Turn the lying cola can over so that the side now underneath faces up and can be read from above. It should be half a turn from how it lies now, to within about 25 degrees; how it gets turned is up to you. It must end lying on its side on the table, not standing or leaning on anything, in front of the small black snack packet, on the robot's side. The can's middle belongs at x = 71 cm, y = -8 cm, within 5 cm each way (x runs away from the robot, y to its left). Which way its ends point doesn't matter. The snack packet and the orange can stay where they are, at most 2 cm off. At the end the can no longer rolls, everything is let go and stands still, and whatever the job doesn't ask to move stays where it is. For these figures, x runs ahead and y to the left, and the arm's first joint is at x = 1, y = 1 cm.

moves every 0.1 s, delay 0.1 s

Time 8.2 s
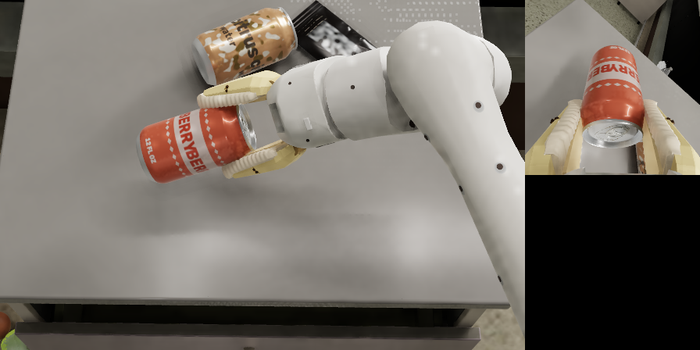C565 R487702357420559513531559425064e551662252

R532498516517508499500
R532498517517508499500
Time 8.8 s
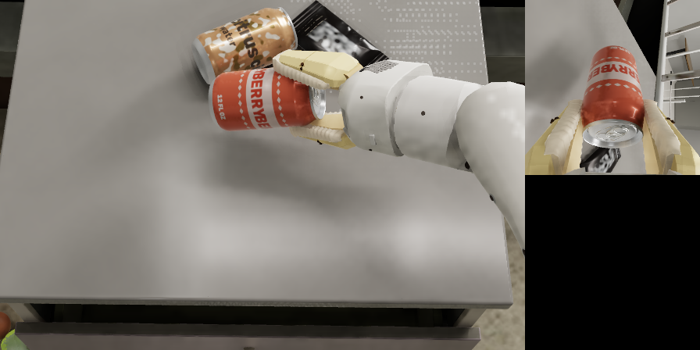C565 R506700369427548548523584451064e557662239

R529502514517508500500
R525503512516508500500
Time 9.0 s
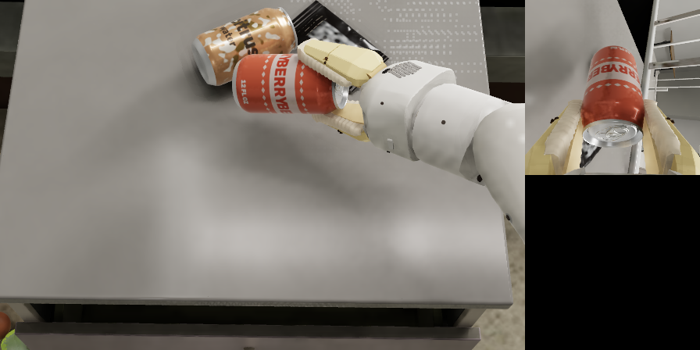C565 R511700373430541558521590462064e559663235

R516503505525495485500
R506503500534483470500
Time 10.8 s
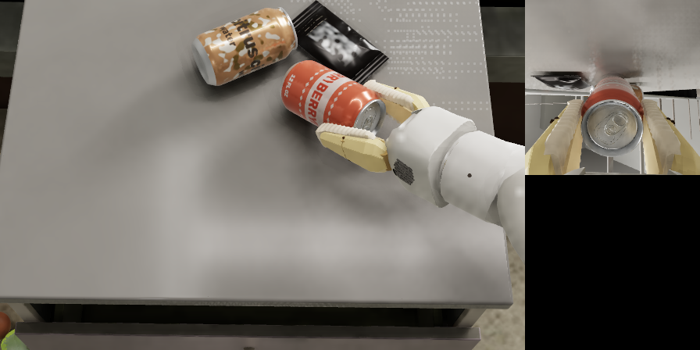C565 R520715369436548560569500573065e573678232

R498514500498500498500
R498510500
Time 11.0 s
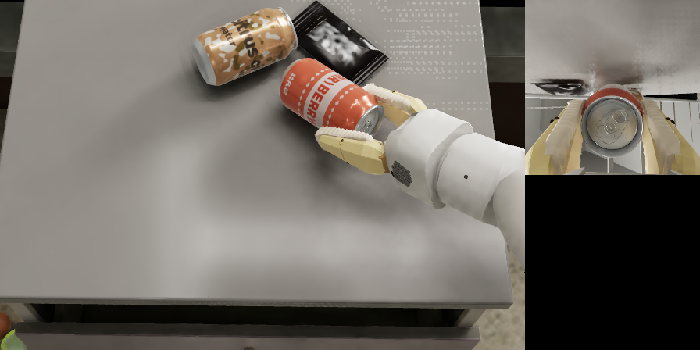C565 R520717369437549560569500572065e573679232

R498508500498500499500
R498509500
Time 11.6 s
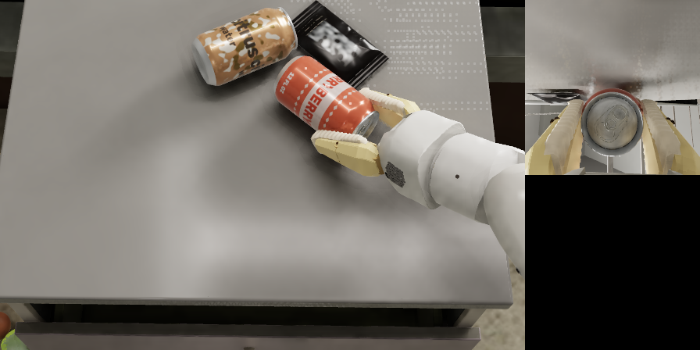C565 R519720370437551559569500573064e572679234

R500505500
R500504500
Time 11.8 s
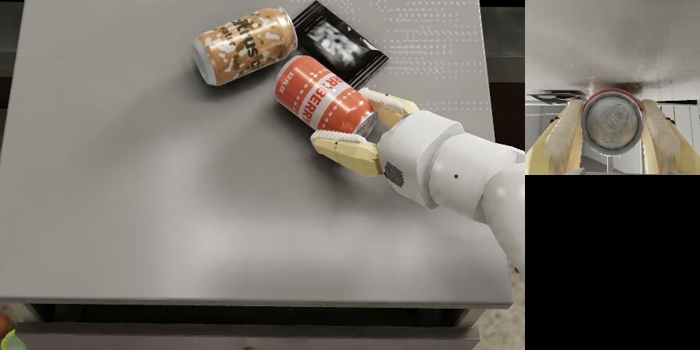C565 R519720370437551559569500573064e572679234

R500504499
R500504499
R500504499
R500504499
R500504499
R500503500
R500502500
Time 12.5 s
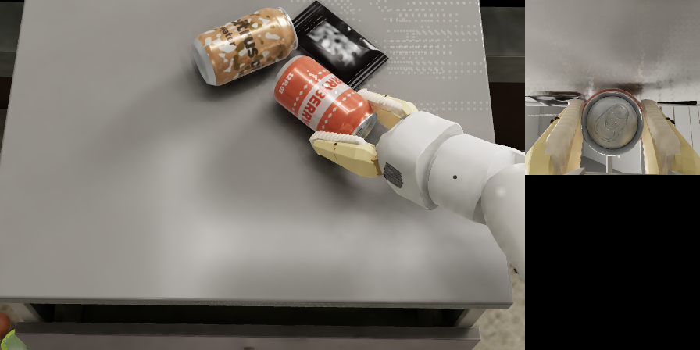C565 R519721370437551559569500573064e572679234

R500502500
R500502500
R501503500499500499529
R501504500498500498529
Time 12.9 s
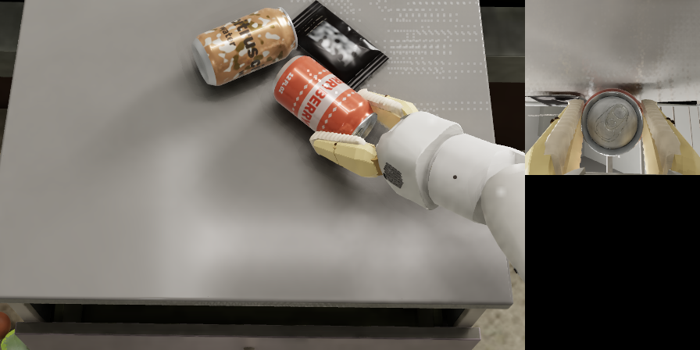C565 R519722370438552558569500573076e572679234

R505490495499500499517
R510478490
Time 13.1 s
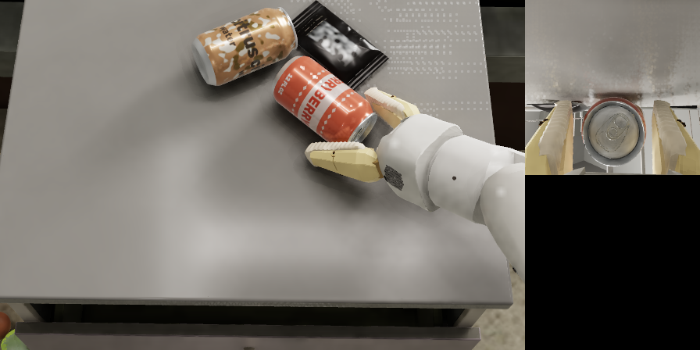C565 R519722369438554557568501573092e572678234

R519463485501501500514
R523454481501501501514
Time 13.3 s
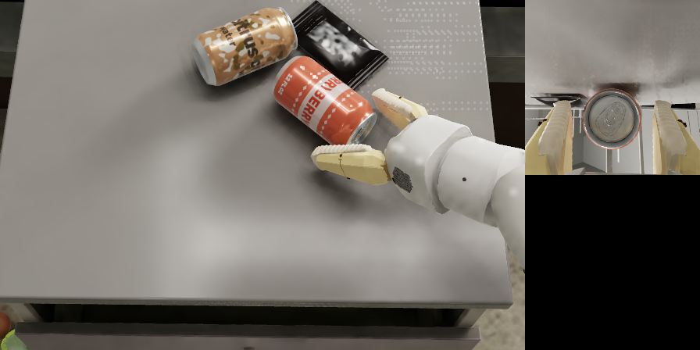C565 R523717366438554557568501573099e571676230

R522446482502501501525
R520445484502501500519
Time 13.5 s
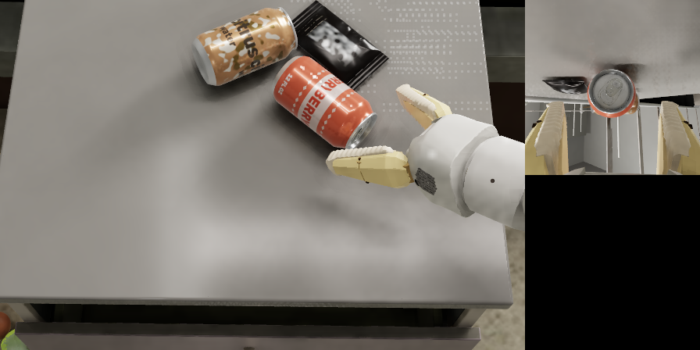C565 R528708361438554557568501573115e570674226

R511464492502501500509
R504485498
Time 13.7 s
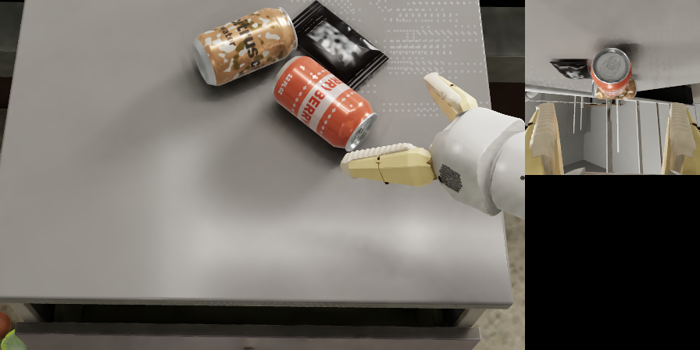C565 R530700359439554558569500573124e569672224

R500495500
R500495500
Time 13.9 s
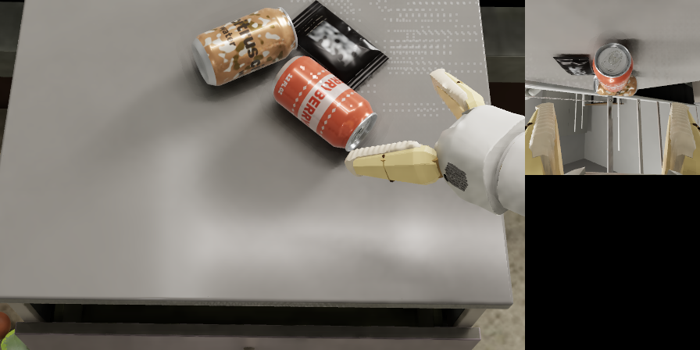C565 R530700359439553558569500573124e569672224

R499495500
R499495500
R499495500
R499495500
R499495500
R500496500
R500497500
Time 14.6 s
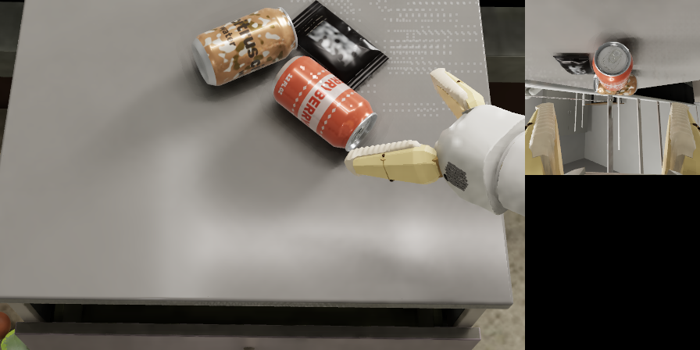C565 R530699359438553558569500573124e569671223

R500498500
R500498500
R500498500
R500498500
R500498500
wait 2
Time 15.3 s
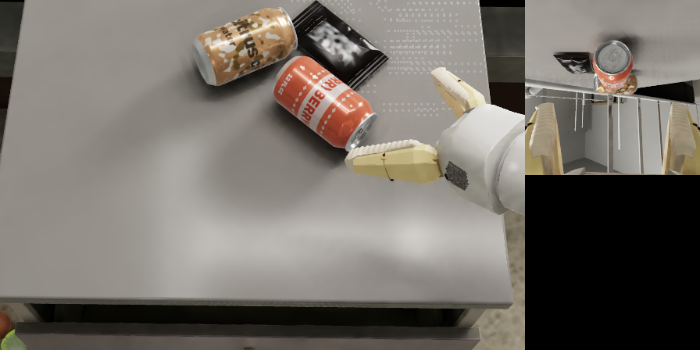C565 R530699359438553558569500572124e569671223

hold
hold
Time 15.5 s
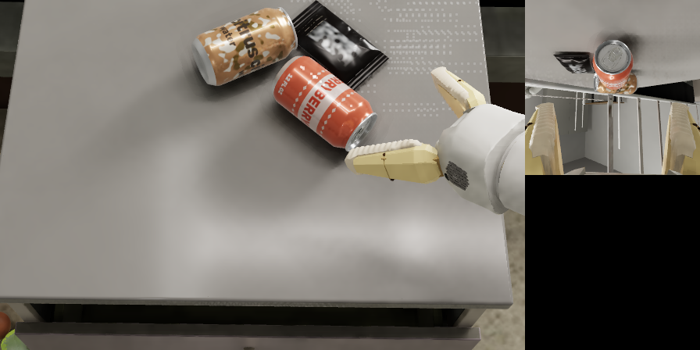C565 R530699359438553558569500572124e569671223

hold
hold
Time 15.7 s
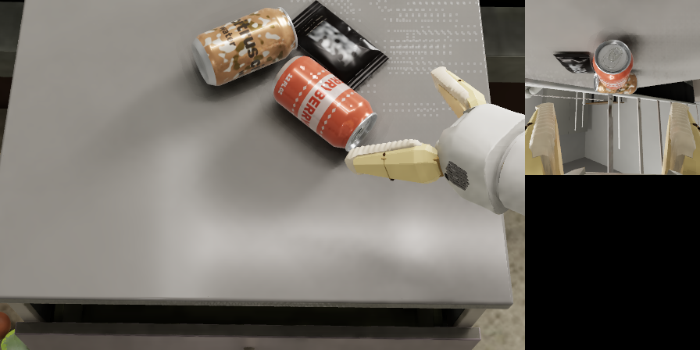C565 R530699359438553558569500572124e569671223

hold
hold
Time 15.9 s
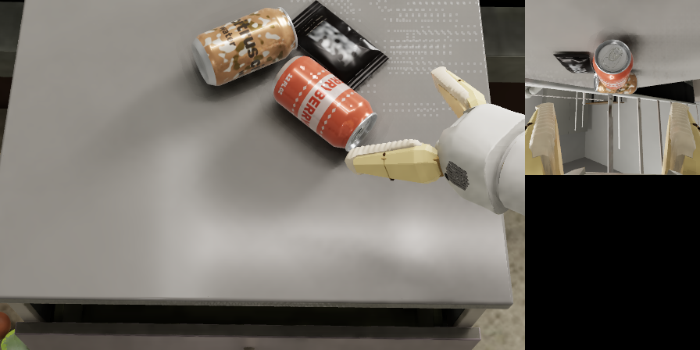C565 R530699359438553558569500572124e569671223

hold
hold
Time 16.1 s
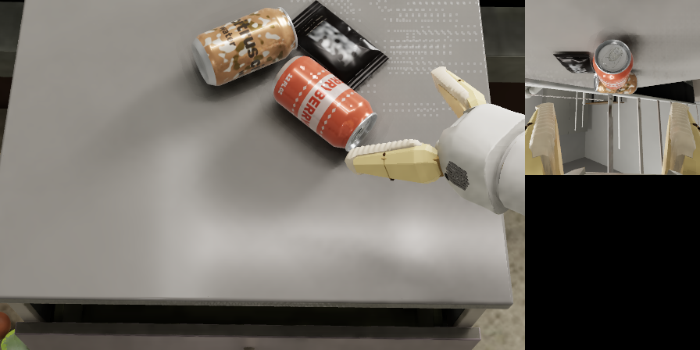C565 R530699359438553558569500572124e569671223

done
